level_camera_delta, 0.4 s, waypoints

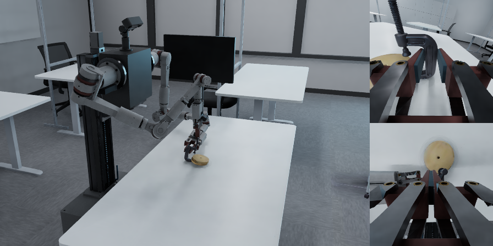R 69 719 1769, 1 100 -1, -35 0 -94, 0. L 18 802 1767, -36 12 -92, -92 -19 34, 21. Camera 865, 0 34 94, 100 0 0

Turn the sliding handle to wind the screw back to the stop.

R492499500500500500500 L500500500500500500479
